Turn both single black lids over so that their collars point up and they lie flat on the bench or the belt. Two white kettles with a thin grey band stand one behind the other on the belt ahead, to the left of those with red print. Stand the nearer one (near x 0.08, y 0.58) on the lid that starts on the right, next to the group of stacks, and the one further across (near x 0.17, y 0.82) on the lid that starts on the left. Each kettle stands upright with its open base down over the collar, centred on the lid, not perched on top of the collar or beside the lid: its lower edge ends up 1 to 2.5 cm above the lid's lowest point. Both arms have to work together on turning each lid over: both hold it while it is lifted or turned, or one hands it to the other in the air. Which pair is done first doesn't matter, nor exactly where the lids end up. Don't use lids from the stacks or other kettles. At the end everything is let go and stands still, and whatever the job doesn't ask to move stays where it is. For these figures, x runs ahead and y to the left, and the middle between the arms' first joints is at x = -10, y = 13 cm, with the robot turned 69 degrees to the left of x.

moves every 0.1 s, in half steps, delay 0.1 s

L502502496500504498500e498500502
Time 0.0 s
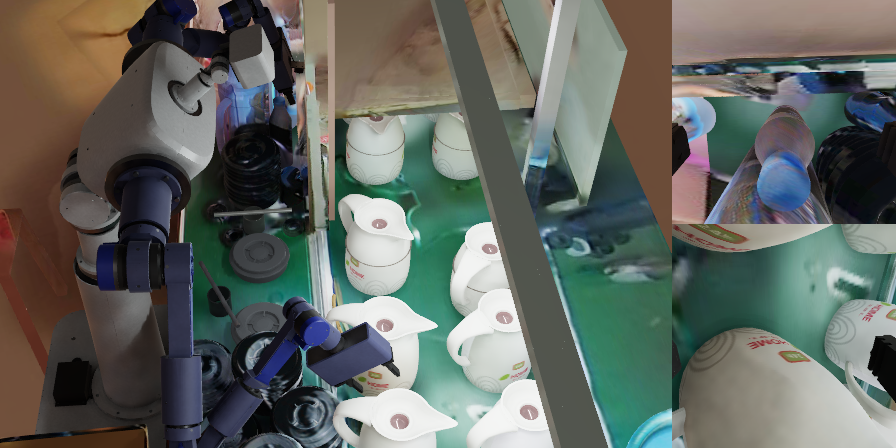C545 R523905537556582503582443505083e431889479 L472882750527596503506502400082e430872806

L503512484498512498500e485500507
L506520466496524494500e475498512
L509526453497534490500e467496516
L512528443497542486500e461494519
L508528434497550482500e454492521
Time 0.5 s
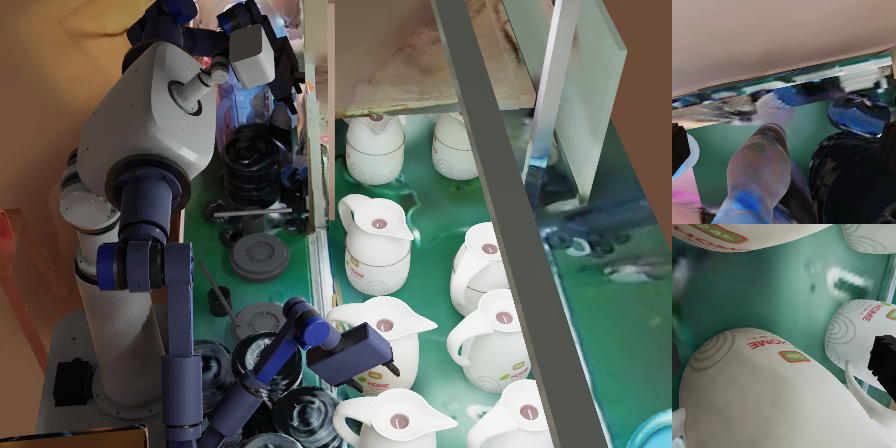C545 R523905537556582503582443505083e431889479 L476886739536593492479499402082e425871809

L503526428499552480500e452490521
L497520426499554478500e454488521
L491514427498554476500e452486521
L485510433498548478500e455486519
L480508443499540482500e467488514
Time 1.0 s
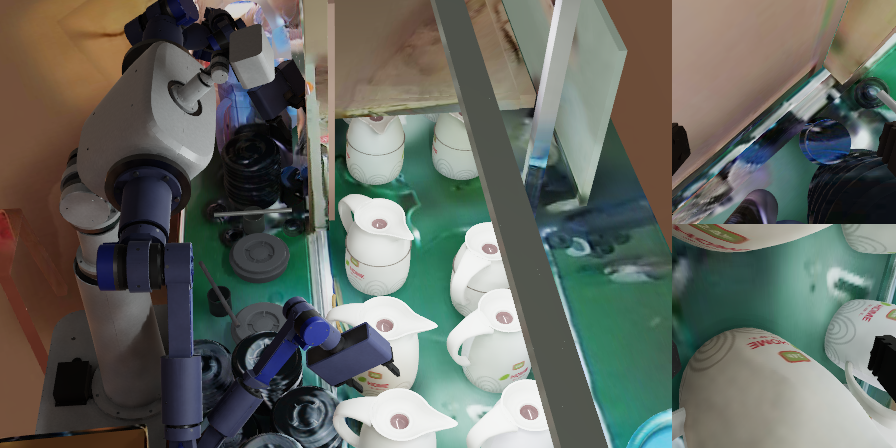C545 R523905537556582503582443505083e431889479 L477889719547582469434509425082e415869813

L481504457499530486500e475490510
L484504475501518492500e481494507
L488506493500506498500e492496503
L494504500
L494504502
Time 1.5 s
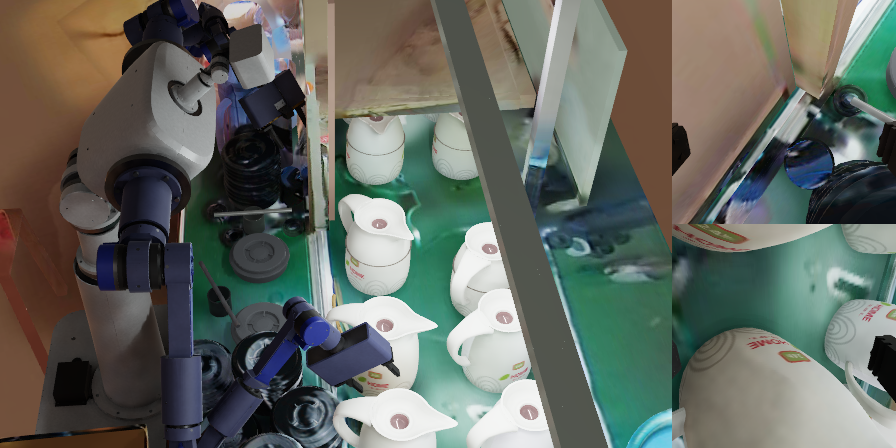C545 R523905537556582503582443505083e431889479 L475890712549578461425515436082e410868814

L494504502
L494504502
L494504500
L496502500
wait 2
L495504488496500502500e498506496
L483508451482500505500e485524487
L466510407463498508500e466544474
L446504376447494512500e442558462
L431488363439494518500e425564451
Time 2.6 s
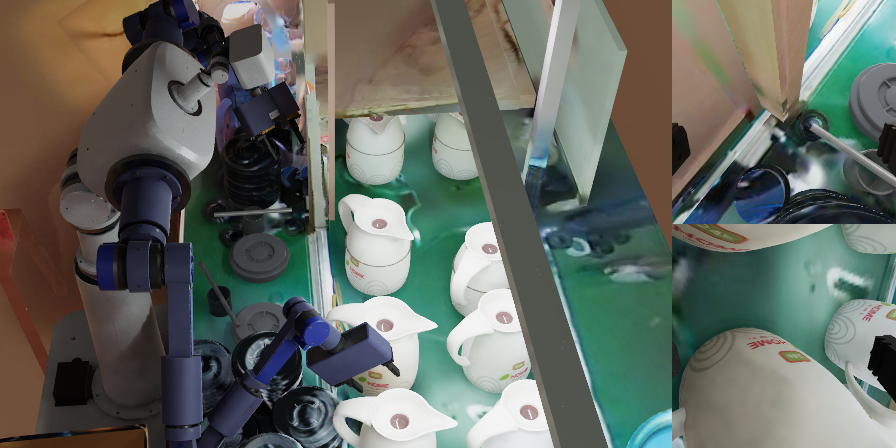C545 R523905537556582503582443505083e431889479 L468891695546568443426493433082e402875809

L421470364435494520500e412560444
L422450378437490520500e403548445
L430442403443492520500e409536446
L447446430455494515500e423522457
L469464462473496510500e454512473
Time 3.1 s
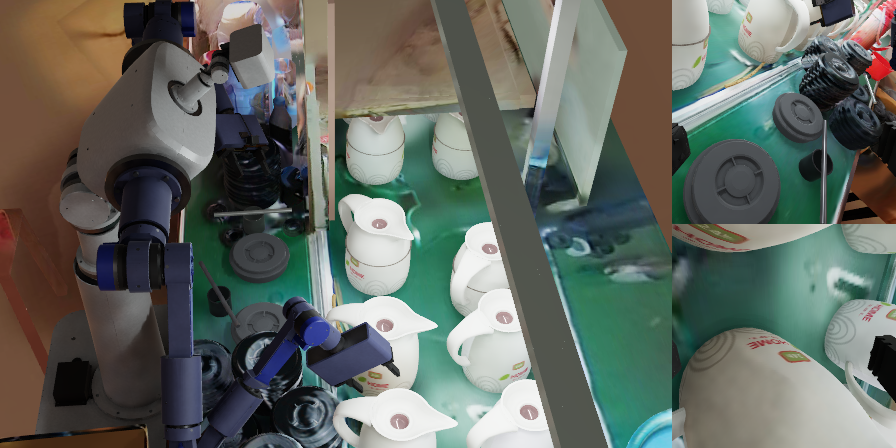C545 R523905537556582503582443505083e431889479 L450878665542536417436447445082e383887798

L489486487492498503500e485506489
hold
hold
hold
hold
